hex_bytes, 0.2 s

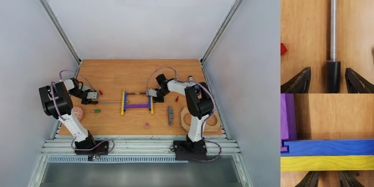R 104 842 435, -37 93 0, 1 1 100, 25. L -339 835 428, 50 87 5, 2 5 -100, 46. Camera 858, 0 86 51, 100 0 0

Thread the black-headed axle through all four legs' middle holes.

800800800800800800BCE8067FD7FF8067FA7FE7FB
